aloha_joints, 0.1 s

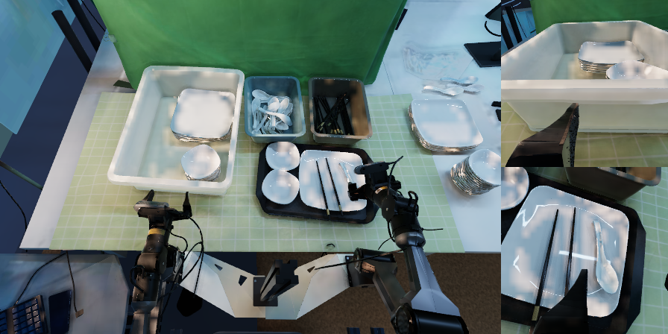R joints -7 48 -26 8 31 -26, 234 -312 143, 66 -3 -75, 17 -97 19, 83. L joints 1 1 2 -5 15 7, 182 298 139, 97 -1 -24, -2 -100 -5, 100. Camera -136 46 925, 47 1 -88, 2 -100 0
[0.014, 0.018, 0.034, -0.088, 0.266, 0.128, 1.00, -0.125, 0.837, -0.452, 0.138, 0.537, -0.457, 0.83]

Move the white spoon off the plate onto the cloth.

[0.014, 0.018, 0.034, -0.088, 0.266, 0.128, 1.00, -0.191, 1.261, -0.751, 0.262, 0.750, -0.677, 0.72]
